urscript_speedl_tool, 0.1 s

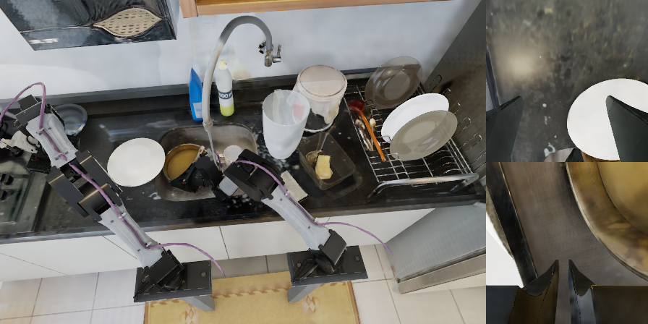R -289 959 499, -87 36 34, 32 93 -16, 9. L -568 752 452, -45 89 -7, -7 4 100, 84. Camera 1087, -2 85 52, 100 3 0

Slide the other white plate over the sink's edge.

speedl(in_tool([-0.019, 0.115, -0.067, -0.26, 0.05, 0.04]), a=5) # right
rq_move(211) # right
speedl(in_tool([-0.095, 0.213, 0.111, -0.17, -0.08, 0.38]), a=5) # left
rq_move(0) # left
